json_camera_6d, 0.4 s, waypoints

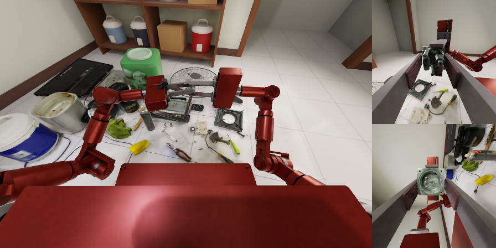R 26 -144 485, -99 -8 12, 5 58 81, 44. L 11 -149 488, 99 -14 4, 14 81 -58, 38. Base. Camera 780, 0 -59 -81
{"right": {"position": [0.026, -0.144, 0.485], "rotation": [0.136, -0.807, 0.574, 0.052, 0.585, 0.810], "gripper": 0.044}, "left": {"position": [0.011, -0.149, 0.488], "rotation": [-0.051, -0.575, -0.816, 0.139, 0.805, -0.576], "gripper": 0.038}, "base": [0.000, 0.000, 0.000]}

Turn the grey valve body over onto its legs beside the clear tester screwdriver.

{"right": {"position": [0.026, -0.144, 0.485], "rotation": [0.137, -0.807, 0.575, 0.052, 0.585, 0.809], "gripper": 0.000}, "left": {"position": [0.011, -0.150, 0.488], "rotation": [-0.051, -0.575, -0.816, 0.138, 0.805, -0.576], "gripper": 0.000}, "base": [0.000, 0.000, 0.040]}
